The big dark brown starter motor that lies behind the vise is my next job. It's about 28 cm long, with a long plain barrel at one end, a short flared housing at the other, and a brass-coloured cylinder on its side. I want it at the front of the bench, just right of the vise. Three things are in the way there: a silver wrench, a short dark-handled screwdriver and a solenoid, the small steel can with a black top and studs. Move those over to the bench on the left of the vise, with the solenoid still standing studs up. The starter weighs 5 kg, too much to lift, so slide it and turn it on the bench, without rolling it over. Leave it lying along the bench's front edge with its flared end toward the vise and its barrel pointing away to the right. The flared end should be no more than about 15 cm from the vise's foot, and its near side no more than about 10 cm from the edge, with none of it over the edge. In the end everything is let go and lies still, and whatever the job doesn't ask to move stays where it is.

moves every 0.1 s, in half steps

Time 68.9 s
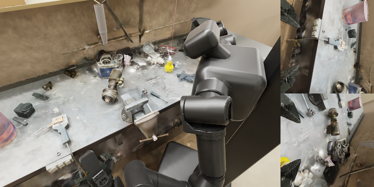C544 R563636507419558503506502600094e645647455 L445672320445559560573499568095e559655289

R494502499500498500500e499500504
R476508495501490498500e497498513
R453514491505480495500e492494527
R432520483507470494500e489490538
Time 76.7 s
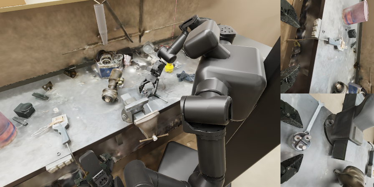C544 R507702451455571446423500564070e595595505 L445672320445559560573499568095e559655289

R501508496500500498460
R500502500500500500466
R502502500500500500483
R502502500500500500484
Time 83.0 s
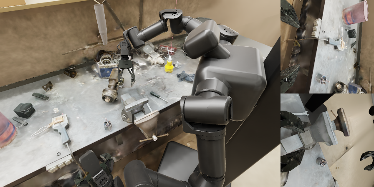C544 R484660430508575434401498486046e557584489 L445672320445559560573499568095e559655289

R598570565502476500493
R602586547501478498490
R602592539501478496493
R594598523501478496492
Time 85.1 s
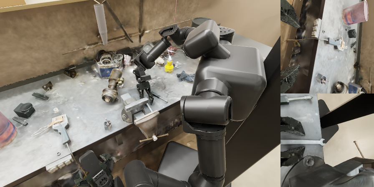C544 R517704430528576441410500457026e561604491 L445672320445559560573499568095e559655289

R502506500502502500470
R502508501502502500478
R501510506502502500489
R501508506502502500489
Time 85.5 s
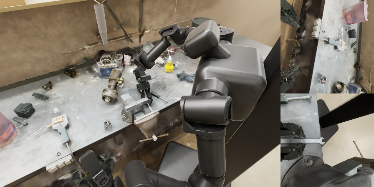C544 R517703429528576441410500457012e561603491 L445672320445559560573499568095e559655289

R501508506502502500489
R501508506
R501508506
R501508506
R501508506
R501508506
R501508506
R501508506
R501508506
R497484515
R494462524
R480422538
R470396544
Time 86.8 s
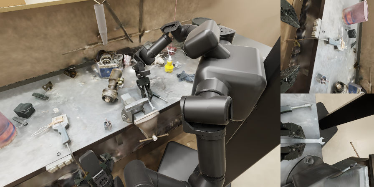C544 R517694435529576441409502458012e563598493 L445672320445559560573499568095e559655289

R452384547
R443384545
R425392541501514504490
R414398535501528504490
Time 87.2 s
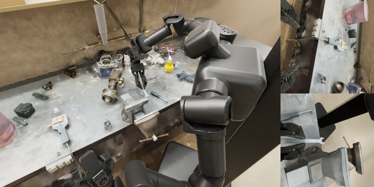C544 R505672442525576439407502464012e564589494 L445672320445559560573499568095e559655289

R402412528503540503490
R390422521503550503490
R386440505501552504490
R389452492501550504490
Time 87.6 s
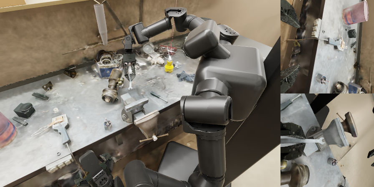C544 R483659445501576435400501500012e563582493 L445672320445559560573499568095e559655289

R398476469502552501490
R404490451502552501490
R418512425500548500490
R425526411500546502490
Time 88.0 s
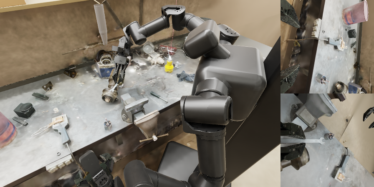C544 R462659435474577441408500540012e558579489 L445672320445559560573499568095e559655289

R443546399500542500490
R453556392500540498490
R459564391500540498490e442530448
R461566388500540498490
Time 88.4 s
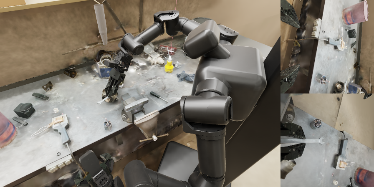C544 R450670415456577453427500568012e548584480 L445672320445559560573499568095e559655289

R467580399500538498490
R470592409500538498490
R485610440500522498490
R499618461
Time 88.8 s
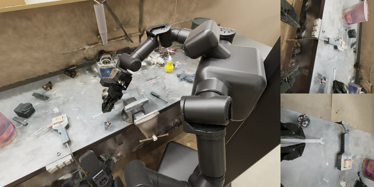C544 R444688401447576463442499582012e539597469 L445672320445559560573499568095e559655289

R504600493
R507576496
R501548498
R502538500
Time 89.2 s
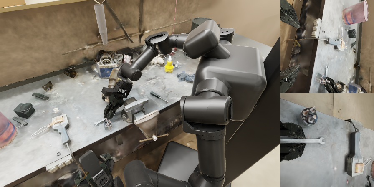C544 R445701400447577463443500582012e538605464 L445672320445559560573499568095e559655289

R502522500e505524497
R502508500e504516501
hold
hold
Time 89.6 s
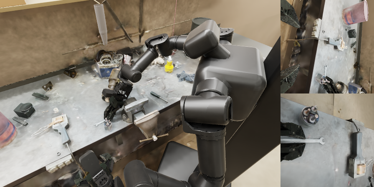C544 R445703400447577463442500582012e539608464 L445672320445559560573499568095e559655289

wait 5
R500502502500500498515
R500502502500500498515
R500500500500500500513
R500500498500500500506
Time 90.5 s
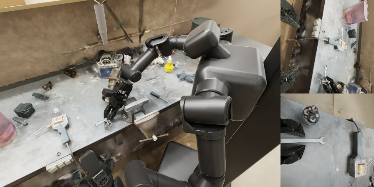C544 R445703400448577463442500582025e539608464 L445672320445559560573499568095e559655289

hold
hold
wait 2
R500474500500490500500
R500448500500480500500
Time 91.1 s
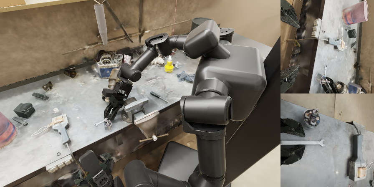C544 R446701399451577460438502579025e539605465 L445672320445559560573499568095e559655289

R503410514501466504500
R513390521501454504500
R531392544501450504500
R546398553501450504500
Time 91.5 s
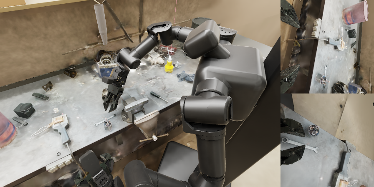C544 R453682402467576444415502553025e541592473 L445672320445559560573499568095e559655289

R568416568503452503500
R579424571503452503500
R584442574500452502500
R579452571500452502500
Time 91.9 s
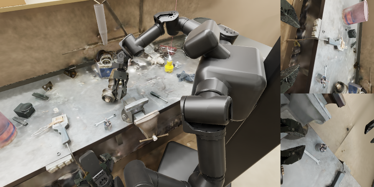C544 R470669415490576436401501517025e550583483 L445672320445559560573499568095e559655289

R584470574500450502505
R584482576500450502505
R586504582502452500505
R590516581500452500500
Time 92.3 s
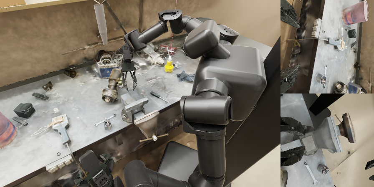C544 R489666430515577438403500477030e557584489 L445672320445559560573499568095e559655289

R592536581500454500500
R592546581500456500500
R591556577500454498500
R588562575500454498500
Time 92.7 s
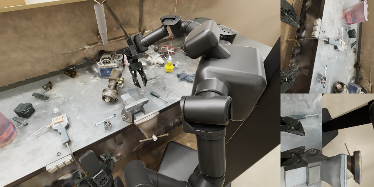C544 R509674447535577447417499444031e559592491 L445672320445559560573499568095e559655289

R585564570500456498500
R582560567500456498500
R564548552500464498505
R548538538500474500505
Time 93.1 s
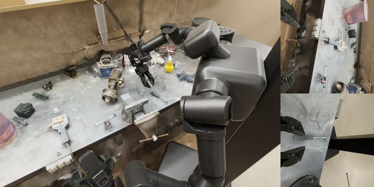C544 R524685459550577459437500423033e558602489 L445672320445559560573499568095e559655289

R523520517500488500500
R505506505e492496494
Re491490496
R499498502
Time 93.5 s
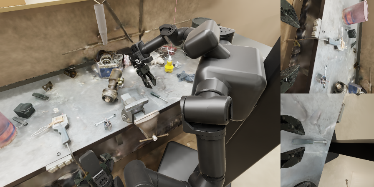C544 R526687461552576461439500421035e557603488 L445672320445559560573499568095e559655289

R496496501
hold
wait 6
R509524494
R518546488
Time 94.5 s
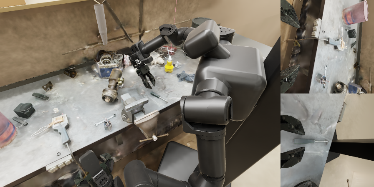C544 R526689460551577461439500421035e557604488 L445672320445559560573499568095e559655289

R530564478
R535570475
R530556478
R521540483
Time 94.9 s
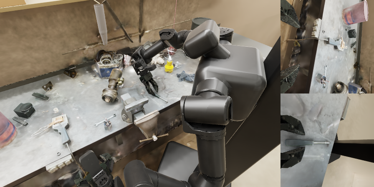C544 R532701457551577461439500420035e558609487 L445672320445559560573499568095e559655289

R509522487
R504512493
R501504496500502500464
R501502498500500500464
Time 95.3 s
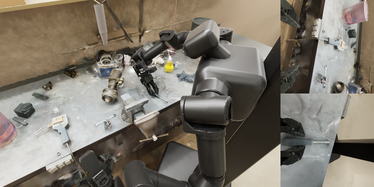C544 R533703456551577461439500421022e558610486 L445672320445559560573499568095e559655289

R501500498500500500474
R500500500500500500483
R500500500500500500483
R500500500500500500483
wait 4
R498476499500512500490
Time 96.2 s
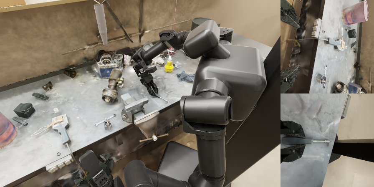C544 R533703455551576460438501422018e559609488 L445672320445559560573499568095e559655289

R498452499500522500490
R473422500500536502490
R454408499500548502490
R425410496501552504490
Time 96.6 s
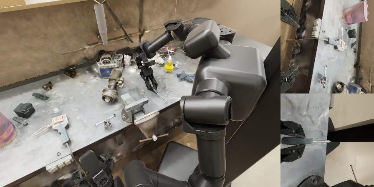C544 R526688454538576447418501443018e568597496 L445672320445559560573499568095e559655289

R404420494501554504490
R394426489500552502490
R392426489500552502490
R390426488501552504490
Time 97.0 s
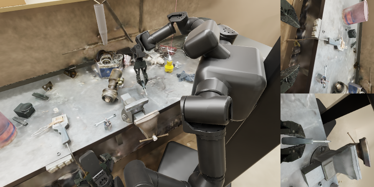C544 R505674451514577437402501480018e571587498 L445672320445559560573499568095e559655289

R390424488501552504490
R391430483500552502490
R392436477500552502490
R397452467500550502490
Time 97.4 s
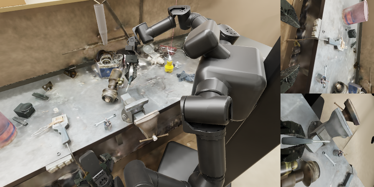C544 R482662448488576437402501521018e569580496 L445672320445559560573499568095e559655289

R402462462500550502490
R411480454502550501490
R413490445502548501490
R420506435500548500490
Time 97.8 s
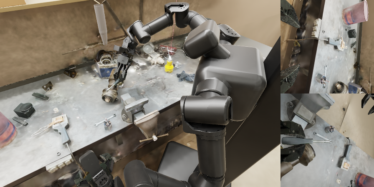C544 R462658440463577447418500557018e562576492 L445672320445559560573499568095e559655289

R423520430500550500490
R433542419500548498490
R433554411500548498490
R435564409500548498490
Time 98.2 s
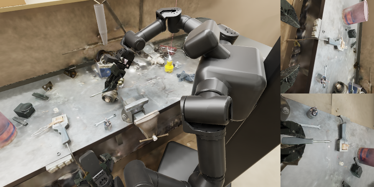C544 R446666426445576466447499585018e550581482 L445672320445559560573499568095e559655289

R436570404500546498490
R443580411498546499490
R452590419498546499490
R475612446500526498490
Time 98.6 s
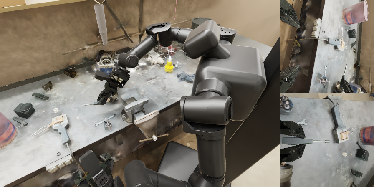C544 R434681411437576485477500597018e538595466 L445672320445559560573499568095e559655289

R493624463
R502606491
R507580496
R501552498
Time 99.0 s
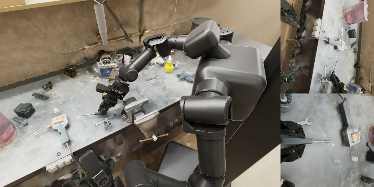C544 R433699408437576486478500598018e536606459 L445672320445559560573499568095e559655289

R502542500
R501522498e505524495
R502508500e504516499
hold
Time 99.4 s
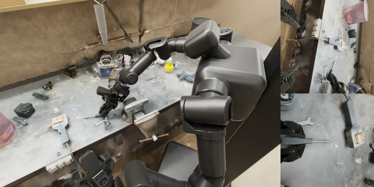C544 R433703408437576486478500597018e536610457 L445672320445559560573499568095e559655289

R499502504
hold
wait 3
R500500500500500500516
R500500500500500500516
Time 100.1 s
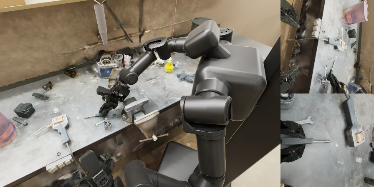C544 R433703408437576486478500598022e536610457 L445672320445559560573499568095e559655289

R500500500500500500514
R500500500500500500506
hold
hold
